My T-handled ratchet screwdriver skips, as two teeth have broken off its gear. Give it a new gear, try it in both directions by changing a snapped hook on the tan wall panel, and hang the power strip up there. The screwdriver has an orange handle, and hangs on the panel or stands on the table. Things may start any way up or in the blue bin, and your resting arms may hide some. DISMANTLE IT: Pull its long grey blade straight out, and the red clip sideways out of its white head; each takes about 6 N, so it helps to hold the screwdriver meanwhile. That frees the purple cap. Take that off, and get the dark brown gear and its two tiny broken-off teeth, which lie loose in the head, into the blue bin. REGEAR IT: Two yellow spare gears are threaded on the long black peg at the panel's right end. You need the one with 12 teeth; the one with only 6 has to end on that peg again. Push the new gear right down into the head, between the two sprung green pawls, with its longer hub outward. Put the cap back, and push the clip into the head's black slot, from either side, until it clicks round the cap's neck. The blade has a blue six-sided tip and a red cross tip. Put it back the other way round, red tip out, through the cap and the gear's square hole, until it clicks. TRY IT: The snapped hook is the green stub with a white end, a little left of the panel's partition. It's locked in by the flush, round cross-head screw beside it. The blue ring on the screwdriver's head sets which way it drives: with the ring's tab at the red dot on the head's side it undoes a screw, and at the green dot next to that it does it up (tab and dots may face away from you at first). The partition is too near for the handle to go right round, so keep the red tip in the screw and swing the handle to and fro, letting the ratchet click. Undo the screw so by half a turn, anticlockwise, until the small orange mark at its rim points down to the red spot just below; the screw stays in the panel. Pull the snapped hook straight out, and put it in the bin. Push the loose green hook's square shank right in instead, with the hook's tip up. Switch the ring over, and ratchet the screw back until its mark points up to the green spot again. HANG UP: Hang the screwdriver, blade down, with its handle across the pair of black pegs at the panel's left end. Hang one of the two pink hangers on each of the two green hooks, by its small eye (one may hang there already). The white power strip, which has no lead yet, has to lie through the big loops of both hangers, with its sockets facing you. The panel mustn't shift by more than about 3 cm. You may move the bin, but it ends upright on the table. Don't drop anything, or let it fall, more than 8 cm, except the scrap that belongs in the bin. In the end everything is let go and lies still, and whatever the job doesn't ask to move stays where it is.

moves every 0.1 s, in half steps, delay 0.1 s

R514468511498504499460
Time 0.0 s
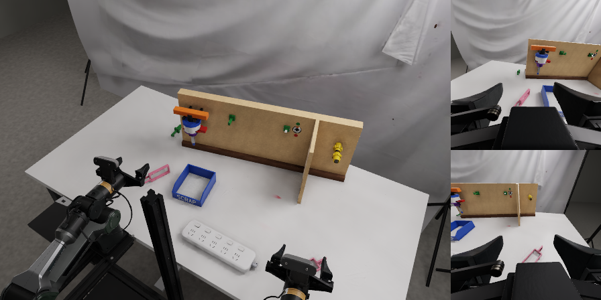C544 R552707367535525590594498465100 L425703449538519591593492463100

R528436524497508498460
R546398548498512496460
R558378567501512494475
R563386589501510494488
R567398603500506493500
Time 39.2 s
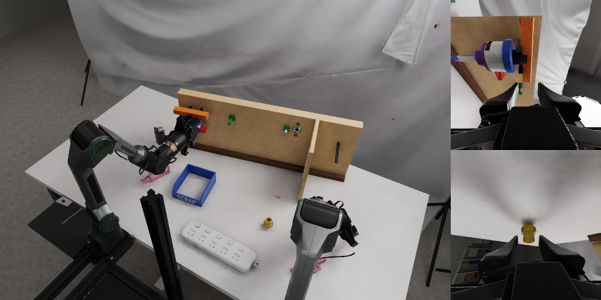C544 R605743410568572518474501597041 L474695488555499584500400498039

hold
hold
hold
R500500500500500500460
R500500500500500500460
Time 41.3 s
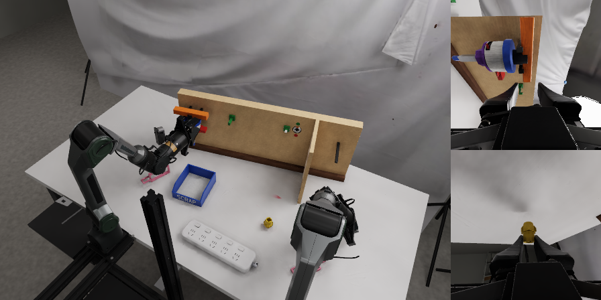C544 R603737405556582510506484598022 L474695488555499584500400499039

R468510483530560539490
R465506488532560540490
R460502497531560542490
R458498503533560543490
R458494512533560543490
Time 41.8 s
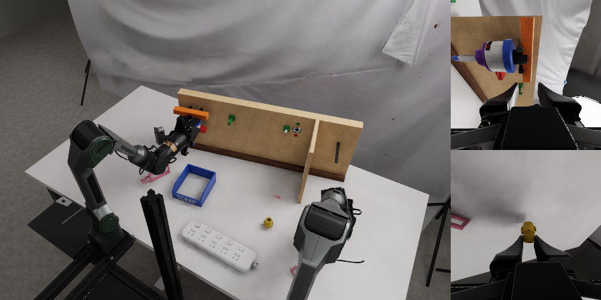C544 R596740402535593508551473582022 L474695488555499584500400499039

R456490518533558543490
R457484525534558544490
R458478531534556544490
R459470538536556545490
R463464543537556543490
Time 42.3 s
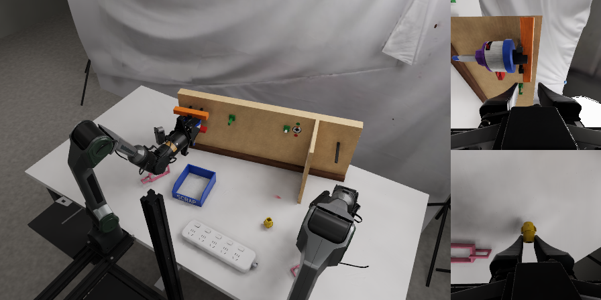C544 R589740405515597517582478552022 L474695488555499584500400499039

R466456549538554546490
R469450551538554546490
R475442557539552547490
R478436559539550547490
R485428561541550548490
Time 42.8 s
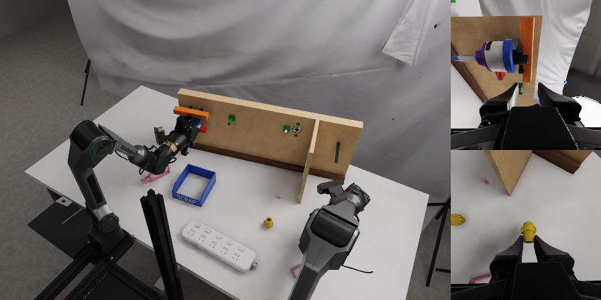C544 R584733416495591540600501510022 L474695488555499584500400499039

R489420561541548548490
R496412561544548547490
R501404561544546547490
R507400558544542547490
R511398556543540545490
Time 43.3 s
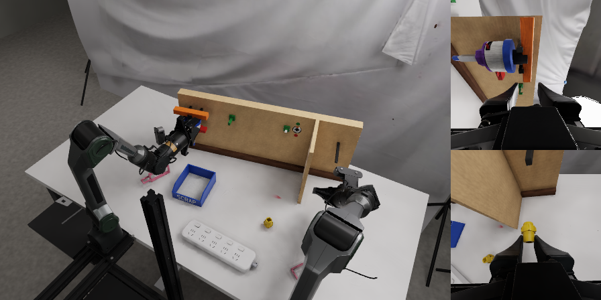C544 R585719428488574566592533479022 L474695488555499584500400499039

R514418558533528531490
R516438563523516521490
R510462553513508510490
R502482539508502507490
R493492524504498505490
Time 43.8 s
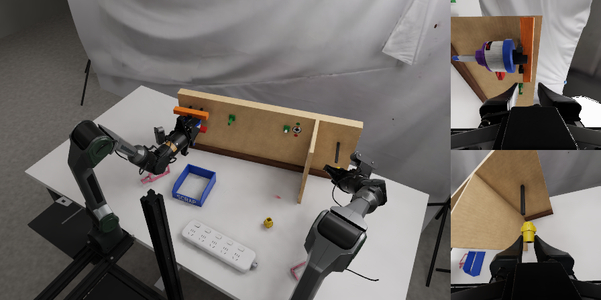C544 R589710437490563577583548472022 L474695488555499584500400499039

R492492514
R490490508
R489488507
R489488507
R487488506
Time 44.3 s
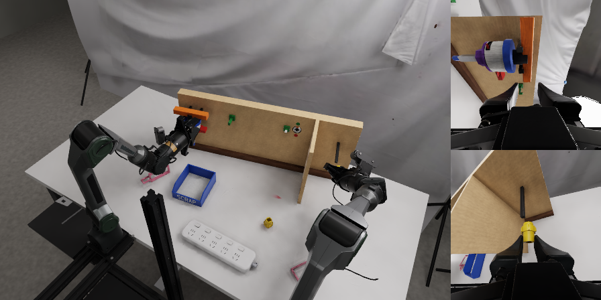C544 R590710439490563577583548472022 L474695488555499584500400499039

R490492505
R492492505
R496494502
R499496502
hold
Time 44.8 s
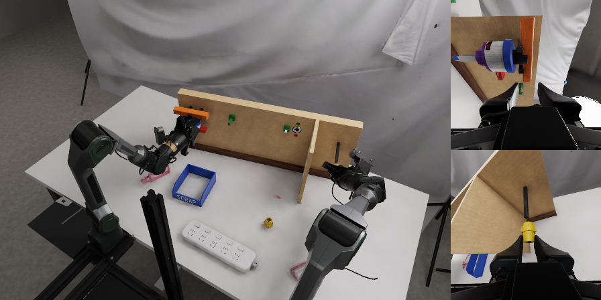C544 R589709439488562578582550473022 L474695488555499584500400499039

hold
R500498504
R499498509
R497498512501502498490
R499502513
R502506508
R505506503
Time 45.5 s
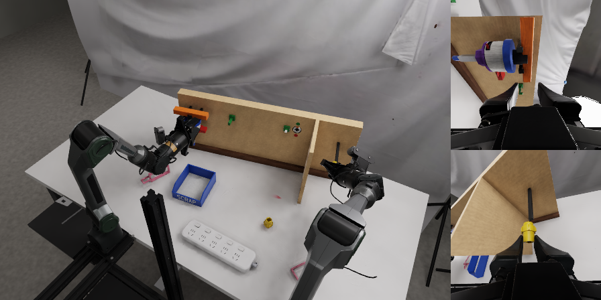C544 R587708441487561578583550475022 L474695488555499584500400499039

R509508501
R509508501
R509508501
R507506500
R504504500
R503502499
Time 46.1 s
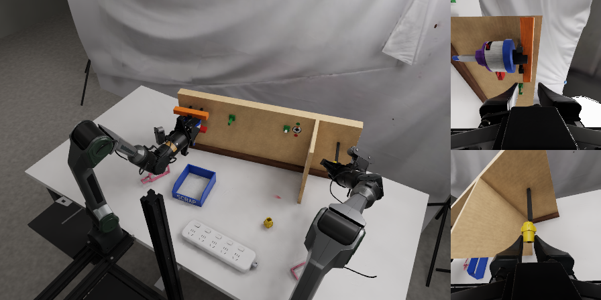C544 R588708442488561578582550474022 L474695488555499584500400499039

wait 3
R502502501
R503504502
R505504503
R506502506
R507500509
